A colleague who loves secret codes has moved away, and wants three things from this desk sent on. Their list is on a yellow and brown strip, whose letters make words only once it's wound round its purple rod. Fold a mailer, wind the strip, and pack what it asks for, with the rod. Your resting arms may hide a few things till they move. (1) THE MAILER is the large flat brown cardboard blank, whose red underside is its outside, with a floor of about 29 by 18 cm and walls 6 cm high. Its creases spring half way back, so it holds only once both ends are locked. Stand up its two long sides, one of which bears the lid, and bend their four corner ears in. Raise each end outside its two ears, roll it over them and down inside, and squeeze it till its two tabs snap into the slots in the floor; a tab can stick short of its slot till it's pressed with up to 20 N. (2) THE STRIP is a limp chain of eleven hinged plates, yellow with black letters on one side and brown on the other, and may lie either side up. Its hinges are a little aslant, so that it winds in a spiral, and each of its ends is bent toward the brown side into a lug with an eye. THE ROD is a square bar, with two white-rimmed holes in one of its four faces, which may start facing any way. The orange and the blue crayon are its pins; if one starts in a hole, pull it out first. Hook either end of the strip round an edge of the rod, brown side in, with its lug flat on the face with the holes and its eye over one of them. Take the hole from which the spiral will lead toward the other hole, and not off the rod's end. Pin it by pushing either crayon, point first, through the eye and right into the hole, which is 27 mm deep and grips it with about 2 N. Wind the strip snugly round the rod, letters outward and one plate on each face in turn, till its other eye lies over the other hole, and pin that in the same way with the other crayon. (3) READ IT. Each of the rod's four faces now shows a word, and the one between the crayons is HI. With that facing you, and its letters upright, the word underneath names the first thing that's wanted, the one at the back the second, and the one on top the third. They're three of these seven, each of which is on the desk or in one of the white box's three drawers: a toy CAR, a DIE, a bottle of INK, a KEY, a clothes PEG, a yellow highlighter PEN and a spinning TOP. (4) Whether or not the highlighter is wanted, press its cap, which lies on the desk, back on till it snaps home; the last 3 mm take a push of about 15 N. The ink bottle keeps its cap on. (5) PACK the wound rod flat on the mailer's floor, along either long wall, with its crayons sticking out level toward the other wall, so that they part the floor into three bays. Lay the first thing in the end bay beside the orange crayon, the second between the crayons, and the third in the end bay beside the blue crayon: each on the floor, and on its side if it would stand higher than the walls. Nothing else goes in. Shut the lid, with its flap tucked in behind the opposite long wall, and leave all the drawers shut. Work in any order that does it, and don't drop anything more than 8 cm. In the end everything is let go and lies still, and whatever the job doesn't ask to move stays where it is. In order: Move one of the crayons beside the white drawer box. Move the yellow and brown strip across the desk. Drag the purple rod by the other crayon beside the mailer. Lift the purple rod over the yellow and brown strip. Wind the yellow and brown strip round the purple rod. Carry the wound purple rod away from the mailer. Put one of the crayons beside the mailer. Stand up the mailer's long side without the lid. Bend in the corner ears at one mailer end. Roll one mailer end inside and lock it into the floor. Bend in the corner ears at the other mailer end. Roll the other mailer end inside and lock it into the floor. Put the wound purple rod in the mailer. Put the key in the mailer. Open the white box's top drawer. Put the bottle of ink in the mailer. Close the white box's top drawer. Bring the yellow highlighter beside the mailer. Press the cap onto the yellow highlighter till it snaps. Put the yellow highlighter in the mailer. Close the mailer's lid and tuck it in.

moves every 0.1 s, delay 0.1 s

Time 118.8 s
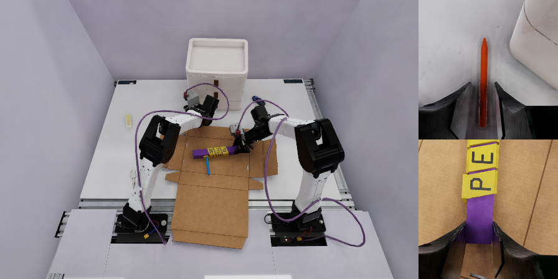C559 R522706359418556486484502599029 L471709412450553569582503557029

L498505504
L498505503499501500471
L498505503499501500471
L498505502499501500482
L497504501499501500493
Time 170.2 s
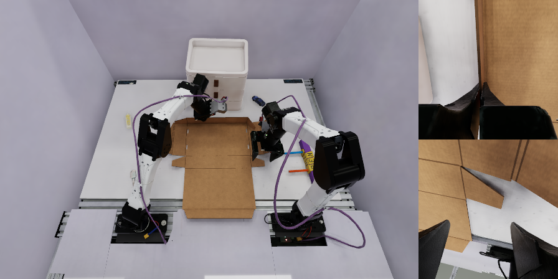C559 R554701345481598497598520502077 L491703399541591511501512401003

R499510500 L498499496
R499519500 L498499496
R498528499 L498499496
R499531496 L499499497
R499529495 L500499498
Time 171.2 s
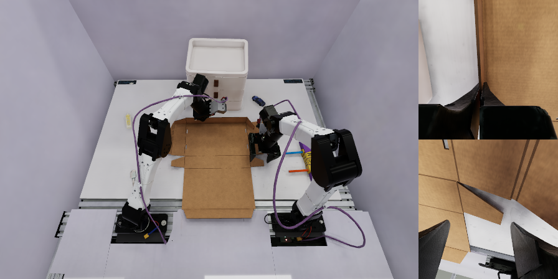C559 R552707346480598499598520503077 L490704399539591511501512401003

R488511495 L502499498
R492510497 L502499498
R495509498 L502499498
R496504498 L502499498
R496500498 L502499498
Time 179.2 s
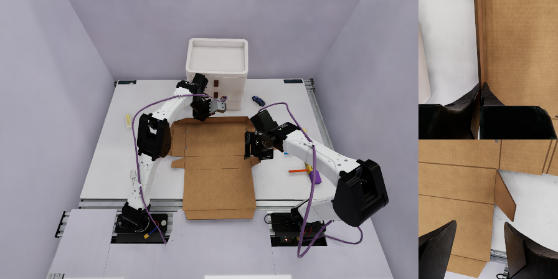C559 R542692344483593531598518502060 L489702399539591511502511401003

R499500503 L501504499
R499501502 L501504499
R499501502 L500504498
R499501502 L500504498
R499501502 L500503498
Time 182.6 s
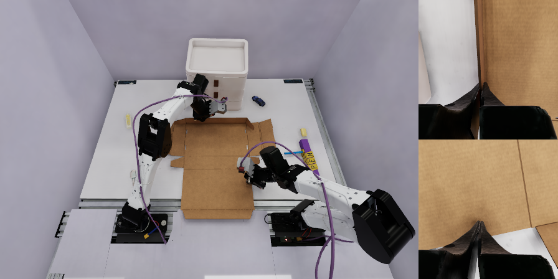C559 R535709323434573517524499597000 L489704399538592511501511401003

R498506488498496502500
R499507487498496501500
R499507486498496501500
R499506488498497501500
R500506488497497500500
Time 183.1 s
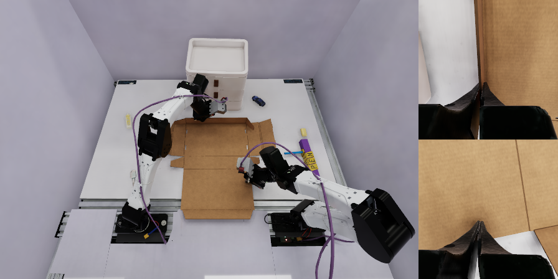C559 R534709323432571517522498597000 L489704399538592510501511401003

R501506489497498500500
R502506490496498499500
R503506491496499499500
R503506491496499498500
R504506492496499498500 L500493498503500499498
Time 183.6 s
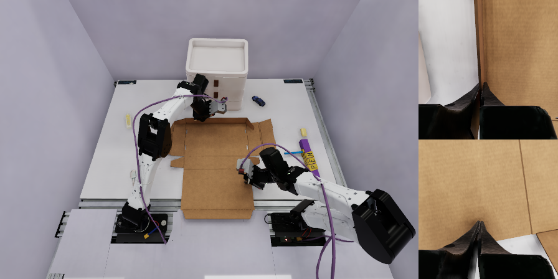C559 R533709322431570516521498598000 L489704399538592510501511401003

R504506492497500498500 L500486497506501499498
R504506493497500498500 L500472492513501500498
R504506493497500498500 L499458489518500500498
R505506494497501497500 L499444485524500500498
R505506496497501497500 L504433484529501499498
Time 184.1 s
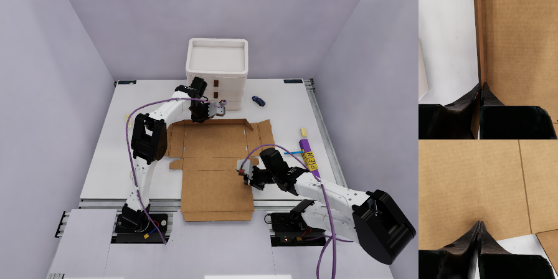C559 R533709321430570514519499598000 L487700395537591520503520402003

R506506498498502497500 L508431480533503499498
R506506498498502497500 L509436476533503499498
R506506498498502497500 L508445472533503499498
R506506498498502497500 L508452469533503500498
R506506498498502497500 L509458465533503500498
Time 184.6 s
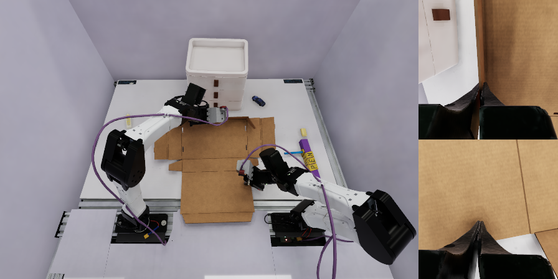C559 R533709321430570514519499598000 L487681385537577552503555417003

R506506498498502497500 L509461462533503501498
R506506498498502497500 L508469459533503501498
R506506499498502497500 L508475457532503501498
R506506498498502497500 L508483455532503501498
R506506499498502497500 L507490453531503501498
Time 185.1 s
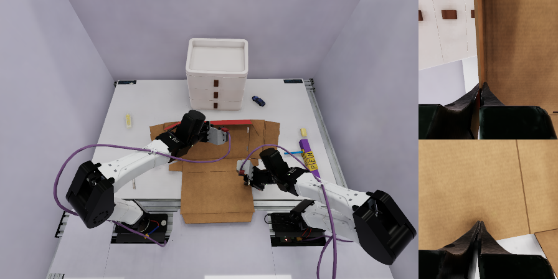C559 R533709321430570514519499598000 L487670371536553577502582442003

R505506499498502497500 L507497452530503502498
R505506499498502497500 L507503451529503502498
R506506499498502497500 L506508456525503503498
R506506499498502497500 L506511460522503503498
R506506499498502497500 L506513470515503503498
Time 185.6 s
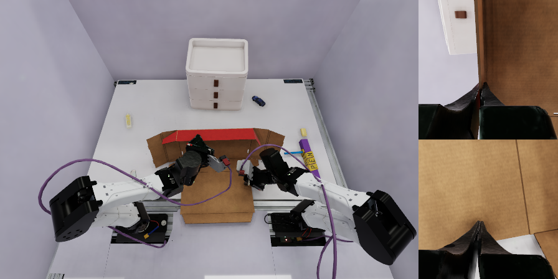C559 R533709320430570514518499598000 L488666353536518591501598480003

R506506499498502497500 L506514478510503503498
R506506499498502497500 L506514487504503503498
R505506499498502497500 L506514492500503503498
R506506499498502497500 L506513494498503503498
R506506499498502497500 L506513495497504503498
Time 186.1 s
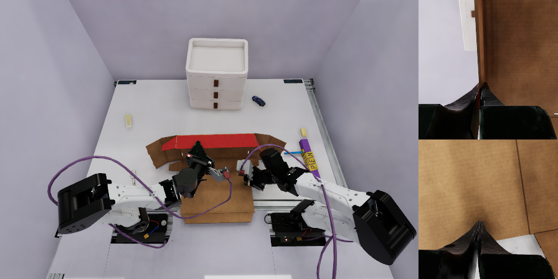C559 R533709320430570514518499598000 L488666348536506593501600494003

R518491499498502497500 L506514495497504503498
R530476499498502497500 L506514495497504503498
R530452501505514492540 L506514495497504503498
R520430506513524489540 L505513496497504503498
R518428518519538493540 L505513496497503503498
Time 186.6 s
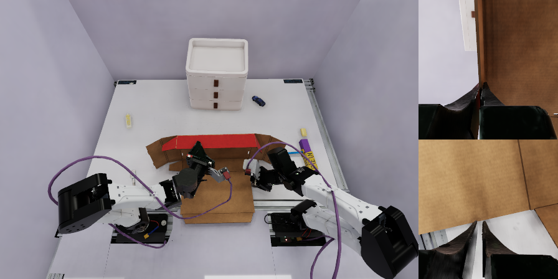C559 R540704318434573517524499597021 L488666347536505593501600494003

R532441530520554497540 L505513496497503503498
R551467542517567505540 L504513496497503503498
R556478546518571511528 L504513497497503503498
R553482546521569519506 L504513497497503503498
R551483546524567523500 L504513497497503503498
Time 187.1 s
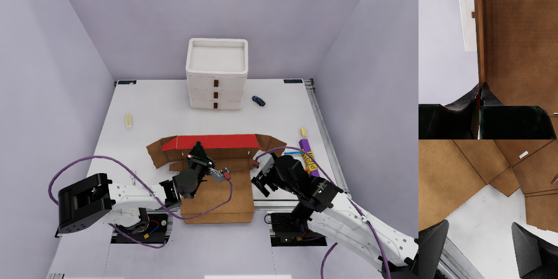C559 R552690325460565564573480566081 L488666347536505593501600494003

R543476544527560527500 L504513497497503503498
R538471542528554528500 L504513497497503503498
R528468535525542525500 L504513497497503503498
R520467529522533522500 L504513497497503503498
R513468522518523517500 L504513497497503503498
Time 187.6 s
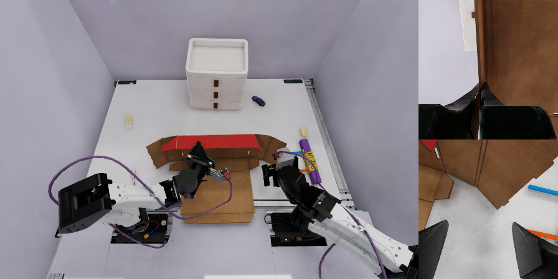C559 R564692333489547587597487520081 L488666347536505593501600494003

R509471517515517513500 L504513497497503503498
R507473514512512510500 L504513497497503503498
R506475512510510508500 L504513497497503503498
R505477511510509507500 L504513497497503503498
R505477510509508507500 L504513497497503503498
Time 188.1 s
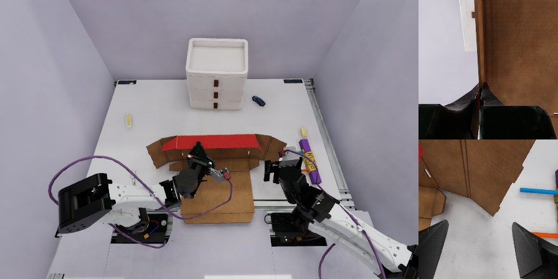C559 R565690335495541591599493509081 L488666347536505593501600494003

R504479510509507506500 L504513497497503503498
R503483507506505505500 L504513497497503503498
R502487505504503503500 L504513497497503503498
R500492503502502502500 L504513497497503503498
R499493501 L504513497497503503498
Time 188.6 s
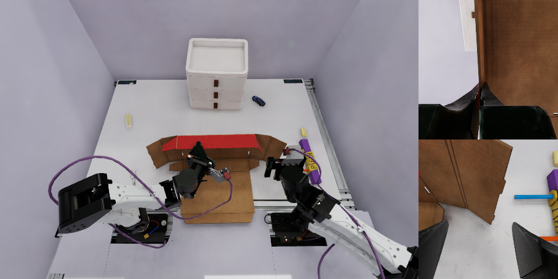C559 R567686337500534594600497501081 L488666347536505593501600494003

R498495501 L504513497497503503498
R498497500 L504513497497503503498
R498501499 L504513497497503503498
R499503499 L504513497497503503498
R499503499 L504513497497503503498
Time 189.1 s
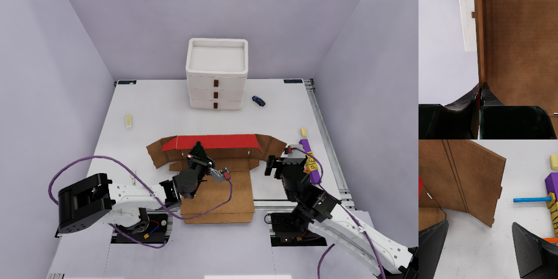C559 R567684338500533595600499500081 L488666347536505593501600494003

R500502499 L504513497497503503498
R499502499 L504513497497503503498
R499502499 L504513497497503503498
L504513497497503503498
L504513497497503503498
R496502504499497500500 L504513497497503503498
R491503508499495500500 L504513497497503503498
R490504521499491501500 L504513497497503503498
R490503532499487502500 L504513497497503503498
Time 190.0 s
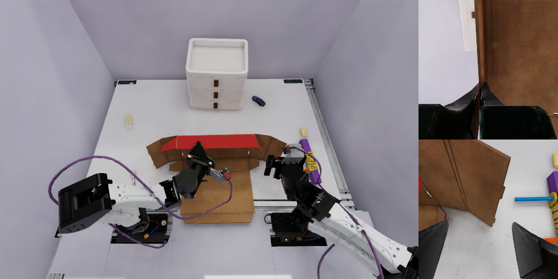C559 R566685339499535594600498501081 L488666347536505593501600494003

R491501532501487502500 L504513497497503503498
R485499526502484503500 L504513497497503503498
R472495515505484503500 L504513497497503503498
R467493509505488502500 L504513497497503503498
R472492498505492501500 L504513497497503503498
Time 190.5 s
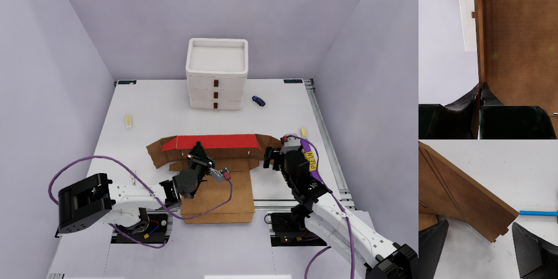C559 R565688348492540591600500508081 L488666347536505593501600494003

R478490490505495501500 L504513497497503503498
R488489492505500502500 L504513497497503503498
R489490495504500503500 L504513497497503503498
R486492495503503502500 L504513497497503503498
R481492492503505502500 L504513497497503503498
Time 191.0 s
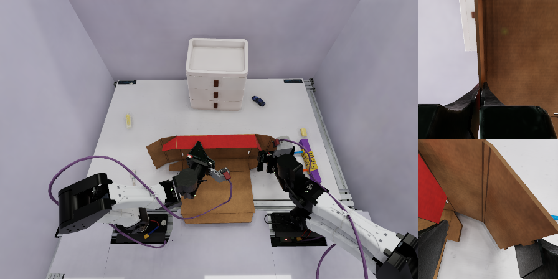C559 R558687345488538592599498514082 L488666347536505593501600494003

R472492492503508501500 L504513497497503503498
R469492496503513501500 L504513497497503503498
R474493498503516501500 L504513497497503503498
R477492498504516502500 L504513497497503503498
R476491493504513505500 L504513497497503503498
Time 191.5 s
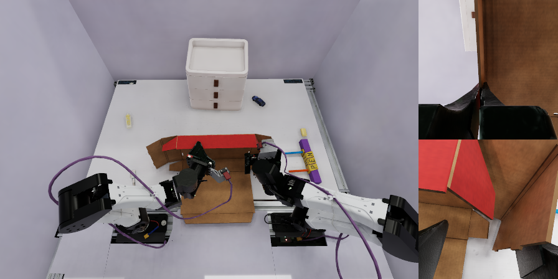C559 R545687342497539592599491507082 L488666347536505593501600494003

R473490490504512507500 L504513497497503503498
R493490490503497508500 L504513497497503503498
R514490491503483511500 L504513497497503503498
R533492496502465513500 L505514497497504503498
R537496501502450510500 L505513497497504503498
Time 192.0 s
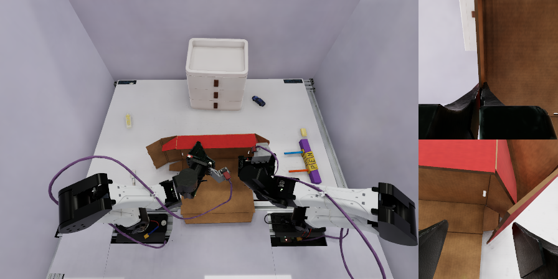C559 R543685338493537593600499508082 L488666347536505593501600494003

R518504509502442503500 L505513497497504503498
R496515509501433497500 L504513497497503503498
R474522503500437496500 L504513497497503503498
R462515501502444500500 L504513497497503503498
R458504491505454503500 L504513497497503503498
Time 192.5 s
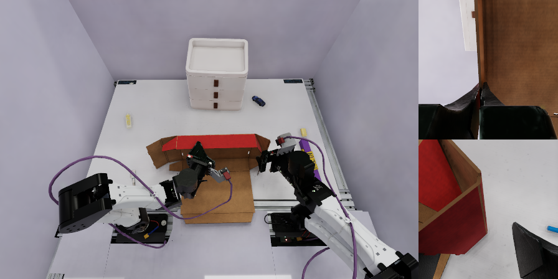C559 R555685345463539584592508537082 L488666347536505593501600494003

R456495480508464504500 L504513497497503503498
R461488472510475504500 L504513497497503503498
R469486474510484504500 L504513497497503503498
R478497479505487502500 L504513497497503503498
R481504482501488501500 L504513497497503503498
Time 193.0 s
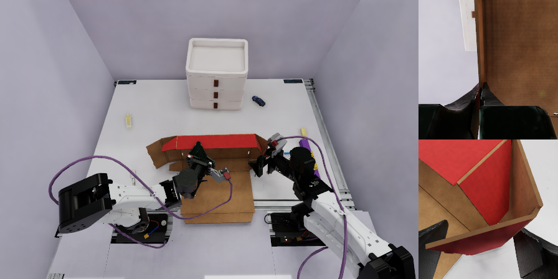C559 R543684341436534569575509565082 L488666347536505593501600494003

R483506484500487501500 L504513497497503503498
R480506482500484502500 L504513497497503503498
R476505482500482503500 L504514497497503503498
R472503482501480503500 L504513497497504503498
R475502482501481503500 L504513497497503503498
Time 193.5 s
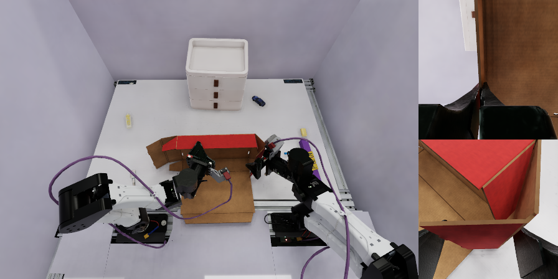C559 R540684340432533566572508569082 L488666347536505593501600494003

R480500481501483504500 L504513497497503503498
R484498481501486504500 L504513497497503503498
R487500482500487503500 L505513497497504503498
R487500482500488503500 L505513497497504503498
R487500482500488503500 L505513497497504503498
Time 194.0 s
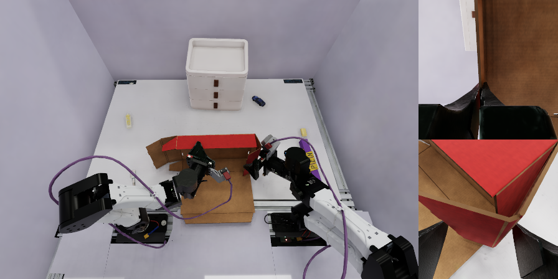C559 R538685339430534562568509573082 L488666347536505593501600494003

R487500482500488503500 L505513497497504503498
R487500483500488503500 L504513497497503503498
R487500483500488503500 L504513497497503503498
R489501486500489503500 L504513497497503503498
R491501488500491503500 L504513498497503503498
R493501491500493502500 L504513498496503503498
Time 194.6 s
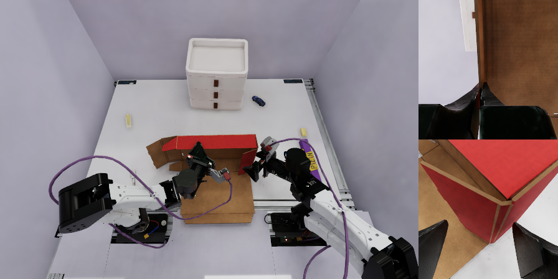C559 R536685337426532559564508576082 L488666347537505593501600495003

R494500492499494502500 L504513498496503503498
R493500492498495502500 L504513498496503503498
R496501496498495502484 L504513498496503503498
R499501499498495502484 L504513498496503503498
R501502502498495502470 L504513498496503503498
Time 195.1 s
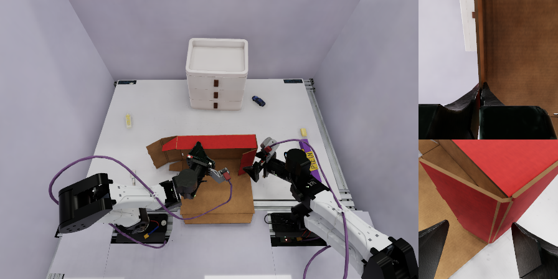C559 R537685338426532560565507576069 L488666347536505593501600495003

R500500503498495502481 L504513498496503503498
R499499504499500502481 L504513498497503503498
R496498501498504502492 L504513498497503503498
R496499503498508501488 L504513498497503503498
R496500503497512501491 L505513498496503503498
